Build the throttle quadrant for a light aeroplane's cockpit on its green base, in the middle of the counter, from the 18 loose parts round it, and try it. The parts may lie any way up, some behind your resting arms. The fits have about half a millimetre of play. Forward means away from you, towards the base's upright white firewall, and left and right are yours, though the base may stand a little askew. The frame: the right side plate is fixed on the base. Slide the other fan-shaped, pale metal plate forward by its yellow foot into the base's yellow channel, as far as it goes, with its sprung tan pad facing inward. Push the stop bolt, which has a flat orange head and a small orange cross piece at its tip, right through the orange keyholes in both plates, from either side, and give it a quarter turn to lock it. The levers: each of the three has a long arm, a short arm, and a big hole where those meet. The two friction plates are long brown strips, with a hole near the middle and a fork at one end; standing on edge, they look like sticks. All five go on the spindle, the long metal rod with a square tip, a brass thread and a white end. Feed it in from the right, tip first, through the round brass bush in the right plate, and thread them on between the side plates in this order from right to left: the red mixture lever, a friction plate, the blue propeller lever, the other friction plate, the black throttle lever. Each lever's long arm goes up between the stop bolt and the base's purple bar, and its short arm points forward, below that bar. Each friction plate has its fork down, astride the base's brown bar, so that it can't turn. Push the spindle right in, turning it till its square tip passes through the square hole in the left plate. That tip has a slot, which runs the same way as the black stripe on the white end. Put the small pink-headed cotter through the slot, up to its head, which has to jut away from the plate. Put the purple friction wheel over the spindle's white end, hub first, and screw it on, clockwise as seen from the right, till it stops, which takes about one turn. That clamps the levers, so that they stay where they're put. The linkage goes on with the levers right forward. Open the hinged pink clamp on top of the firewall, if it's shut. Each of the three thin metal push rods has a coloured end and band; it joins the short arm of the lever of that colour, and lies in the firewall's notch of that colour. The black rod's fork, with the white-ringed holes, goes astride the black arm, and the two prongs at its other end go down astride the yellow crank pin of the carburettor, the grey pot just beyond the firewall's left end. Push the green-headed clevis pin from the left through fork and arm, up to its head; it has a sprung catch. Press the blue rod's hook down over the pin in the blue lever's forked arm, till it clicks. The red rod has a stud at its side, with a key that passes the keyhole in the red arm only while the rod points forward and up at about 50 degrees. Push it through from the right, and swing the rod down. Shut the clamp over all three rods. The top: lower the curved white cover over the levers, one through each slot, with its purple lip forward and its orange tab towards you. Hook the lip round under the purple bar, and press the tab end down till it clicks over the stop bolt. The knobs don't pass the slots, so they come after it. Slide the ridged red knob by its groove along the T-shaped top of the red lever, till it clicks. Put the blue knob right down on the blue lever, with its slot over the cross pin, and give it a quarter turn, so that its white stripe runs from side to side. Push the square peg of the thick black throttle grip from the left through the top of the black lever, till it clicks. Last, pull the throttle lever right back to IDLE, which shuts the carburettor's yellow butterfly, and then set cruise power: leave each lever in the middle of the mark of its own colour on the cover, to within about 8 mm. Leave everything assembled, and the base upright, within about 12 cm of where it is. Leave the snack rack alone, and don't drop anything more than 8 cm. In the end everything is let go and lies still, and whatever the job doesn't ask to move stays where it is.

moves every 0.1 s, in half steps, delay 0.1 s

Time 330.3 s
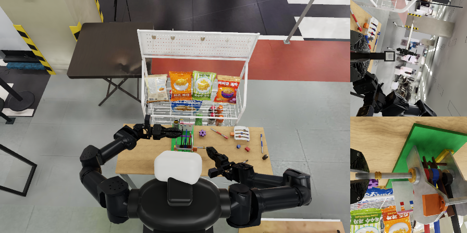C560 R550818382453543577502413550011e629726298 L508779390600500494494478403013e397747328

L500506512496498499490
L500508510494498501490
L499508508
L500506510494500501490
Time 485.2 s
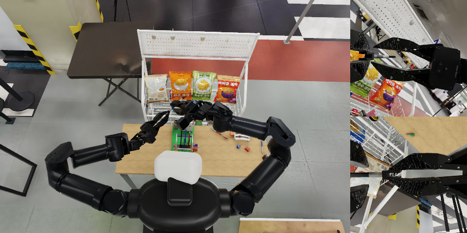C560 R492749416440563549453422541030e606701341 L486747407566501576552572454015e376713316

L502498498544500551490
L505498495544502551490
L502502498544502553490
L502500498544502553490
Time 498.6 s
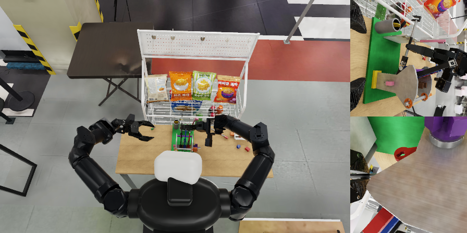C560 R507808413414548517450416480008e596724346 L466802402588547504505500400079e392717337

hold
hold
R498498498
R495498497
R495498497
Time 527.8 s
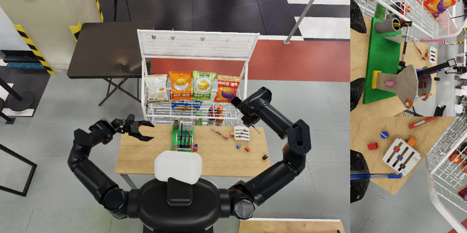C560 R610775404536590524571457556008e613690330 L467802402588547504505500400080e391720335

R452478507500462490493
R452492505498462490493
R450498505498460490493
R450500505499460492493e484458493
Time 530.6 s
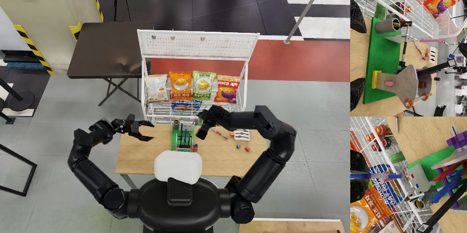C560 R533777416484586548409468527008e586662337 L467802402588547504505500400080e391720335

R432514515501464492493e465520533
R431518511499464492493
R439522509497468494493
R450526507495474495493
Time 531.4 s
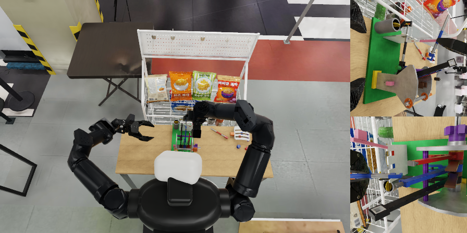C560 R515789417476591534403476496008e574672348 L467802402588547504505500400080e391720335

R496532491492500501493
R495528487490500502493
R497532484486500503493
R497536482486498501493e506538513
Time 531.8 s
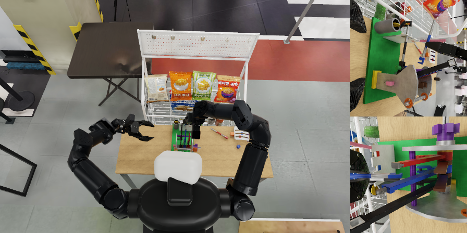C560 R515797414475593526403475499008e574678351 L467802402588547504505500400080e391720335

R499520492494500501493e514530508
R497514492494502503493
R496514489492500501493
R498516490492500499493
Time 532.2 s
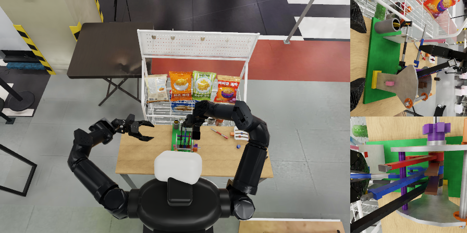C560 R515801411474595520403474500008e575684353 L467802402588547504505500400080e391720335

R497512492494500499493
R497512492494500501493e509522504
R498512490494498501493e513524504
R499512492494500501493
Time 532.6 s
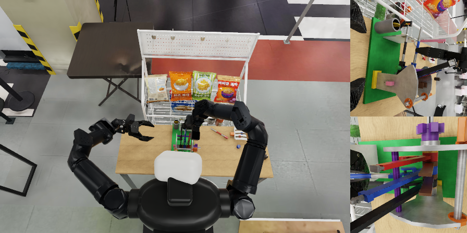C560 R515804410475596515403474501008e575687354 L467802402588547504505500400080e391720335

R497506494
R497504496
hold
hold
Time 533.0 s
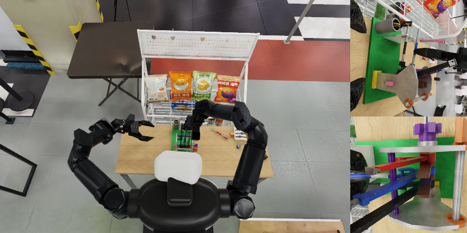C560 R515806409474596514403474502008e575689354 L467802402588547504505500400080e391720335

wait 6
R502504500499500496493
R502510500499502492493
R502508502499502494493
R503502504
R505500503
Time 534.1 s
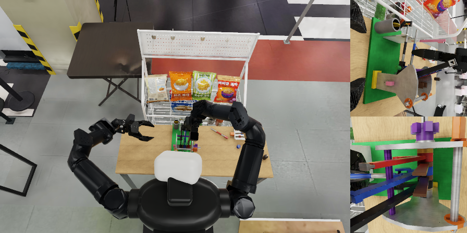C560 R514807408478597513403477502008e573689355 L467802402588547504505500400080e391720335

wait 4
R504500501
R506500499
R504498501
hold
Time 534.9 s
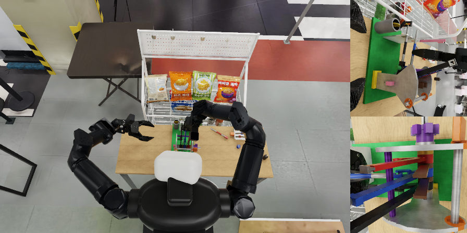C560 R515807408478597513403478503008e573689355 L467802402588547504505500400080e391720335

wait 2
R500504502
R500512502
R500514500
R500516500
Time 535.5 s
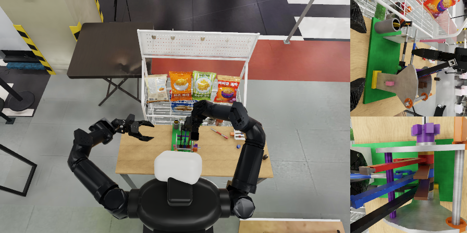C560 R515808408478597513403477503008e574690355 L467802402588547504505500400080e391720335

R500518500e507526505
R502516500498500500493e509526504
R502516498
R502518498
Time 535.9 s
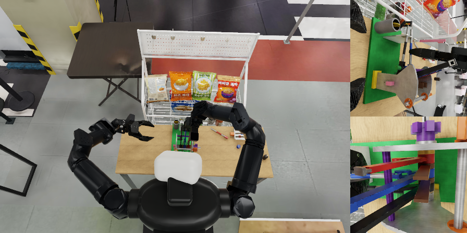C560 R515810409477597512403477503008e574693355 L467802402588547504505500400080e391720335

R500500500
hold
hold
hold
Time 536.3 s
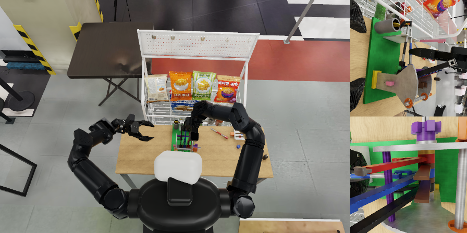C560 R515810409477597512403477503008e574693356 L467802402588547504505500400080e391720335

R498504498
R496506499
R496504499
R496504499
R496504499e510514500
R498504498e512514500
R496504499
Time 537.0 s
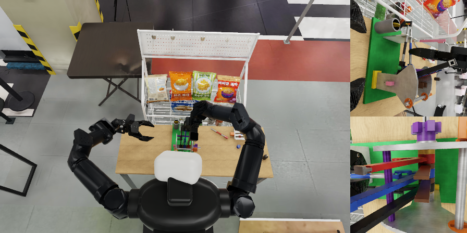C560 R515810409478597512403478503008e575694356 L467802402588547504505500400080e391720335

R498504498
R498504498
R498504498
R498504498
R498504498
R498504498
R498504498
R498508498511502502493
R498512498519504503493
R500500500500500500493
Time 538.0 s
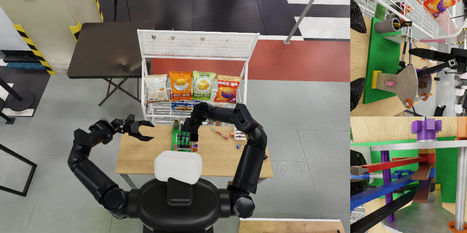C560 R514810409478596517403477503008e577694355 L467802402588547504505500400080e391720335

R500500500500500500493
hold
R498504490
R501504492
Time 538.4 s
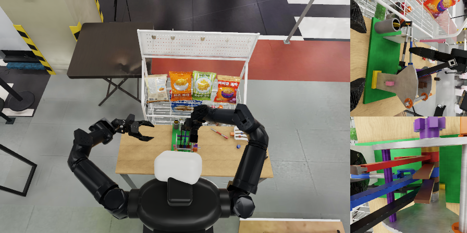C560 R514810410478595520403477503008e578693355 L467802402588547504505500400080e391720335

R501504492
R501504494
hold
hold
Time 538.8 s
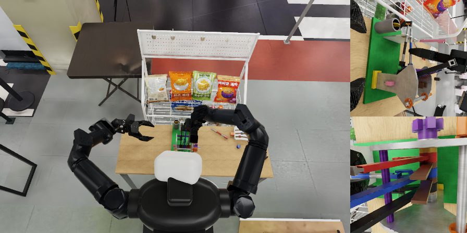C560 R515810409478596519403477503008e578693355 L467802402588547504505500400080e391720335

hold
R498504498
R496506499
R496506499
R498504498
R498504498
R498504498
R500504498
R500504498
R502504498
R502504498
R500504498
R500504498
R500504498
R498504498
R498504498
R498504498
R496504499
R496504499
R498504498e506510501
R500504498e508512501
R498504498
R498504498
R498504498
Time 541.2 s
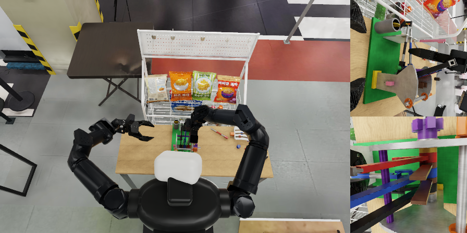C560 R515810409478596519403477503008e579694354 L467802402588547504505500400080e391720335

R498504498
R498504498
R498504498
R498504498
R498504498
R499508496509502502493
R499514492517502503493
R500500500500500500493
R500500500500500500492
hold
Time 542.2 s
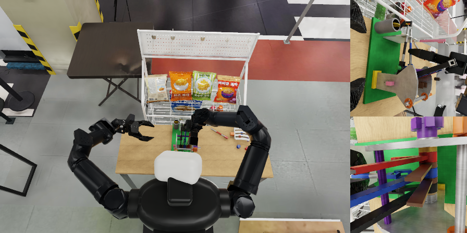C560 R514810410477594524403476503008e581694354 L467802402588547504505500400080e391720335

R499504492
R499504494
R499502494
R497506494
R493508493
R495508493
R495506493
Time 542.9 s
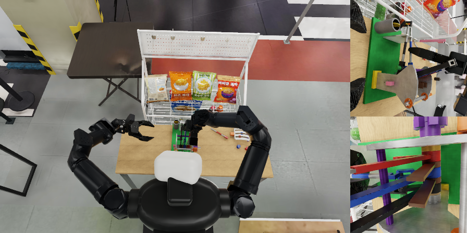C560 R514810411477594527403476503008e582694354 L467802402588547504505500400080e391720335

R497504492
R499504492
R499504492
R501504492
R501504492
R501504494
R501504494
R499504494
R499504494
R497504492
R497504492
R495504493
R495504493
R495504493
R497504492
R497504494
R497504494
R497504492
R497504492
R497504494
R497504494
R497504492
R497504492
R497504494
R498510490509500502493
R497514486517502505493
R498520476515502505493
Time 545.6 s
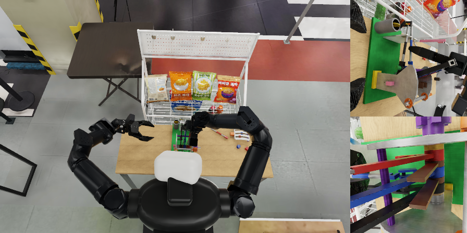C560 R514810412476591533403474502008e583694353 L467802402588547504505500400080e391720335

R498526468513502506493
R500500500500500500493
R500500500500500500493
R499496506506500501493
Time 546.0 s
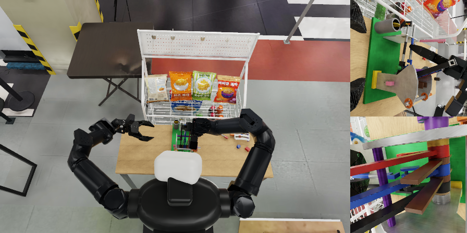C560 R514809414474587542404471502008e586695352 L467802402588547504505500400080e391720335

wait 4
R500500498
R500496498
R501496492
R502496487
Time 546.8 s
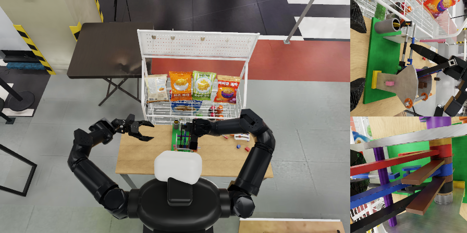C560 R514809414474586543405470501008e587695352 L467802402588547504505500400080e391720335

R502498487
R502500487502500500493
R501500486
R503502481
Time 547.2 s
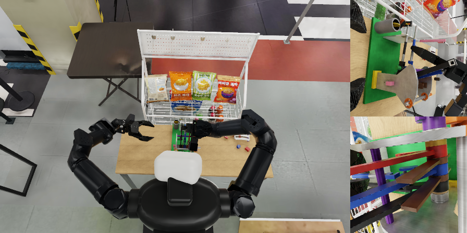C560 R514808412473586545405470501008e588695351 L467802402588547504505500400080e391720335

R502504479
R502506475
R502510477
R500512480
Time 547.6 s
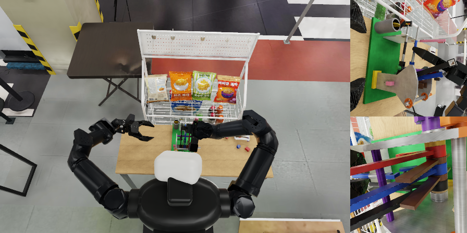C560 R514806411473585546405469501008e589694351 L467802402588547504505500400080e391720335

R501510484
R501510484
R501512484
R501512486
R501512486
R501512484
R502512479
R503512473
R503512473
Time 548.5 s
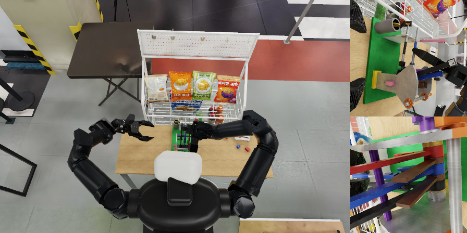C560 R514806410473585546405469501008e589694350 L467802402588547504505500400080e391720335

R504514477
R504508489
R504508489
R504508489
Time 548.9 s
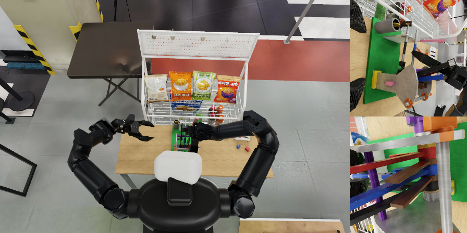C560 R514807408473585545405469501008e590694350 L467802402588547504505500400080e391720335

R504508489
R504508489
R504510491
R504510491
R503514493
R503520495
R503522493
R502524489
R503524493
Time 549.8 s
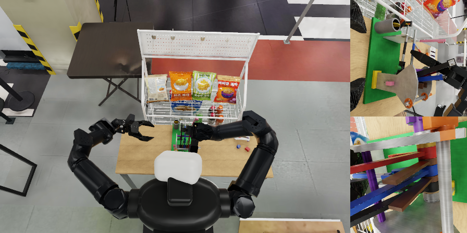C560 R514808409473585545405469501008e589695351 L467802402588547504505500400080e391720335

R500500500500500500493
R500500500
hold
hold
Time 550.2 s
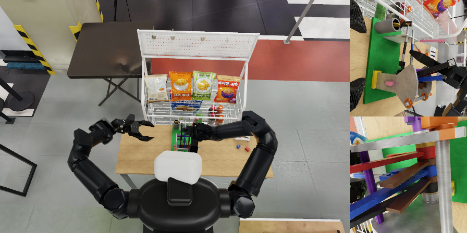C560 R514809409473585545405469501008e589696351 L467802402588547504505500400080e391720335

hold
R502504500
R506506499
R506506499
R506506497
R504506497
R502506498
R500506498
R500506498
R499506496
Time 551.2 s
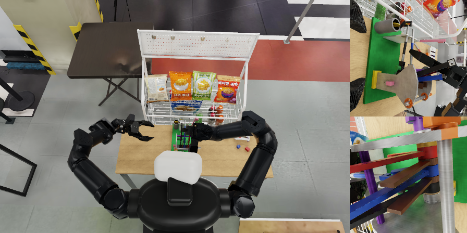C560 R514809409473585545405469501008e589696351 L467802402588547504505500400080e391720335

R497504494
R499504494
R499504494
R501504494
R503504493
R503504493
R505504493
R505504495
R507504495
R503504495
R501506496
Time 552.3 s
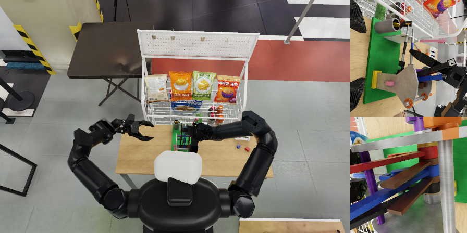C560 R514809410472585546405469501008e589696351 L467802402588547504505500400080e391720335

R501506496
R501504496
R501504496
R501504496
R501504496
R501504496
R501504496
R501504496
R501510496504500499493
R502516498510500500493
R502520489508500501493
R503526481506500499493
R502530479506500499493
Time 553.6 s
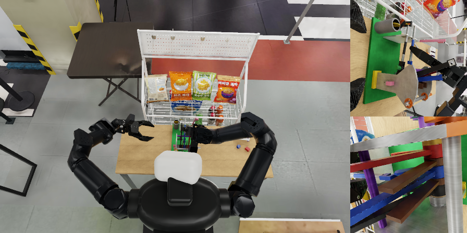C560 R514808413472579555405468498008e589698351 L467802402588547504505500400080e391720335

R500500500500500500493
R500500500500500500493
hold
hold
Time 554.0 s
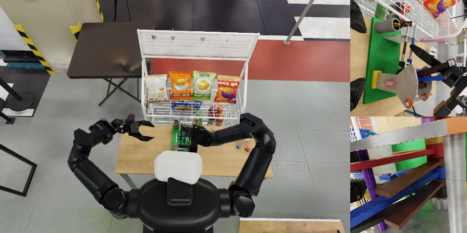C560 R514808414472577557405467498008e589699351 L467802402588547504505500400080e391720335

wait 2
R500498498
R500496498
R501496492
R500498488
R500500488498500498493
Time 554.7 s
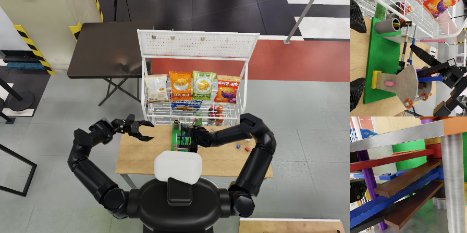C560 R514808413472577557406467498008e589699351 L467802402588547504505500400080e391720335

R499500484
R499500482497498496493
R499502482
R497502482
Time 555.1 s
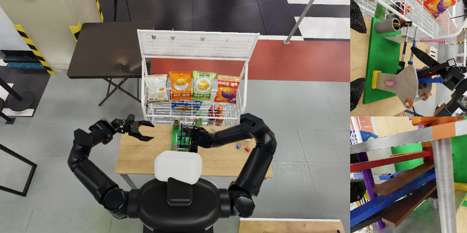C560 R515808412474578557405469498008e589698351 L467802402588547504505500400080e391720335

R498504478495498497493
R496504478
R494506479
R492508481
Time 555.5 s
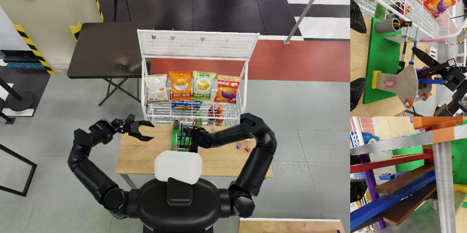C560 R515807412475578557405470499008e589698351 L467802402588547504505500400080e391720335

R492508481
R492508481
R492508481
R492508481
R494508481
R491508475
R490508469
R489508463
R488510466494496501493
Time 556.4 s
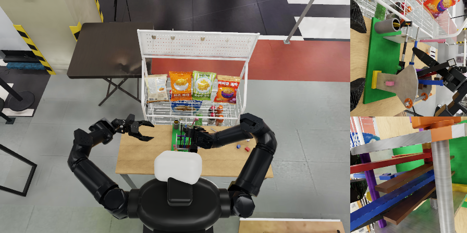C560 R515807411475578558405470499008e589698351 L467802402588547504505500400080e391720335

R488512468494496501493
R490514467494496501493
R490514467494494499493
R490516469494494499493
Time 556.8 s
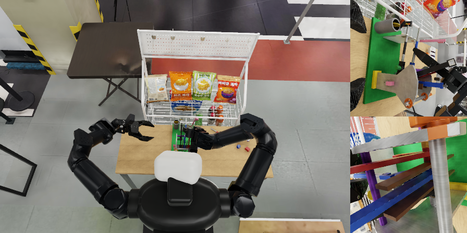C560 R515806411475577559405470499008e590698351 L467802402588547504505500400080e391720335

R490516469494496499493
R490516469492496499493
R490516469492496499493
R490516469494494499493
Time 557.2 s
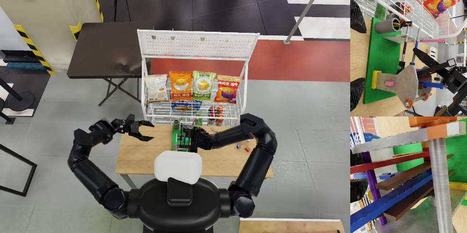C560 R515806411475577559405470500008e590698351 L467802402588547504505500400080e391720335

R491522471494494499493
R491528475492496499493
R493528475492496499493
R500500500500500500493
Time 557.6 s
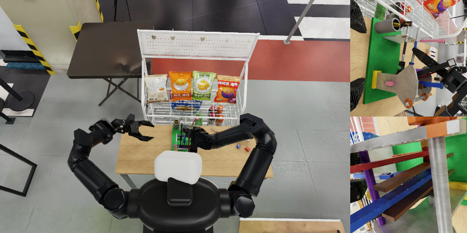C560 R515807411474577558405469499008e589698351 L467802402588547504505500400080e391720335

R500500500
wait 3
R497508496
R499514494496500501493
R498516490
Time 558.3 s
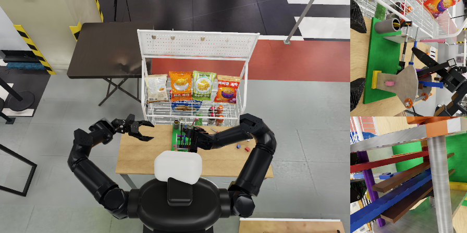C560 R515807411475577558405469499008e589699351 L467802402588547504505500400080e391720335

R500500500500500500493
R500500500
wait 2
R502504500
R506506499
R504504497
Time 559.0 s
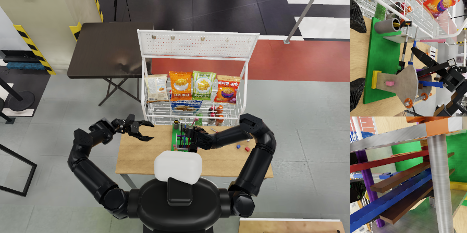C560 R515807412474577558405469499008e589699351 L467802402588547504505500400080e391720335

R504506497
R502506498
R500506498
R500506498
R497504496
R497504496
R495504497
R495504497
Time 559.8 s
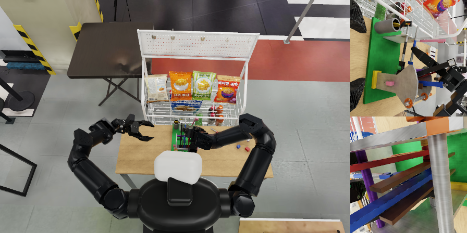C560 R515808412475577559405469499008e589699351 L467802402588547504505500400080e391720335

R497504496
R499504496
R499504496
R501504496
R503504495
R505504495
R505504495
R501504496
R497504496
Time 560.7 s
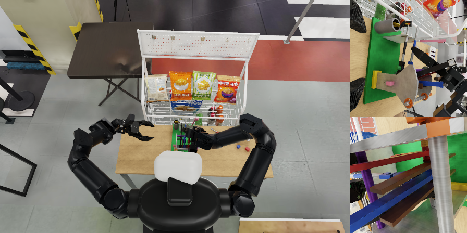C560 R515808412474577559405469499008e589699351 L467802402588547504505500400080e391720335

R499504496
R499504496
R499504496
R499504496
R499504496
R499504496
R499504496
R499504496
R500498498490500500493
R500492500482502499493
R499488506480502500493
R496484511482500501493
R499488514482500501493
